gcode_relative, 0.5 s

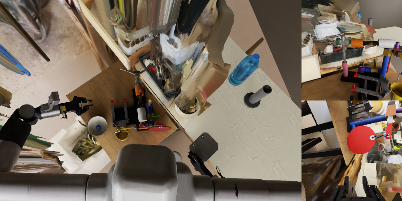R 143 -199 31, 76 58 -30, 38 -2 93, 28. L 360 288 141, 32 -88 -35, -94 -34 0, 17. Camera 46 10 1223, 30 -1 -95, 3 -100 1

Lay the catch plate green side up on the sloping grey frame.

T1 G91 G1 X-20.0 Y-37.0 Z-18.8 A-9.3 B-6.9 C-20.2 S26.7
T2 G91 G1 X0.2 Y-0.5 Z0.1 A0.0 B0.0 C0.0 S18.1
